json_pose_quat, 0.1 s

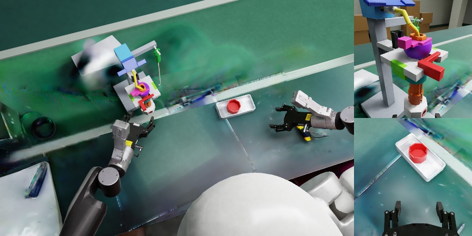R 250 -437 76, 58 41 -70, 57 -82 -1, 65. L 484 -5 139, 63 -70 -34, -74 -67 2, 69. Camera 153 50 1059, 28 -17 -95, -52 -86 0
{"right": {"position": [0.250, -0.437, 0.076], "rotation": [0.118, -0.881, -0.273, -0.367], "gripper": 0.065}, "left": {"position": [0.484, -0.005, 0.139], "rotation": [0.240, 0.752, -0.326, 0.520], "gripper": 0.069}}

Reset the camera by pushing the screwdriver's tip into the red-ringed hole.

{"right": {"position": [0.226, -0.452, 0.073], "rotation": [0.094, -0.897, -0.217, -0.374], "gripper": 0.066}, "left": {"position": [0.485, -0.005, 0.139], "rotation": [0.239, 0.752, -0.326, 0.520]}}
